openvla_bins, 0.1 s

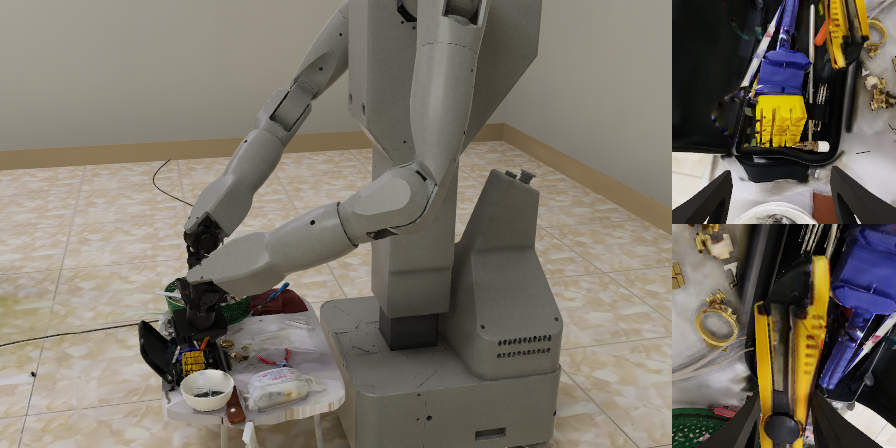R -324 230 1892, -4 95 31, -84 14 -52, 32. L -303 256 1714, -20 66 73, 91 -16 39, 61. Base. Camera 937, 0 -94 -34

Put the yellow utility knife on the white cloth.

127 127 128 129 129 129 67 128 128 128 128 128 128 176 128 128 128
